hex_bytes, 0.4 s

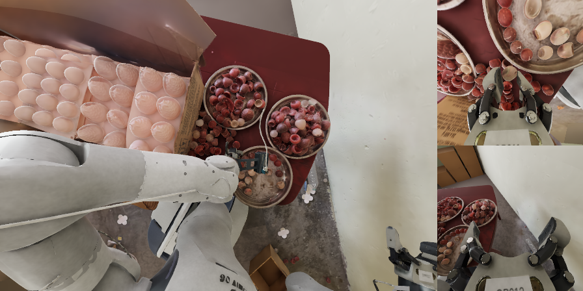R 501 407 -237, 28 29 91, 95 2 -30, 126. L 67 632 -72, 28 96 10, -2 11 -99, 28. Camera 704, 0 100 -4, 100 0 0

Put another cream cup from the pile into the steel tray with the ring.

8008008008008008000008E689B8068047A97F1D2B
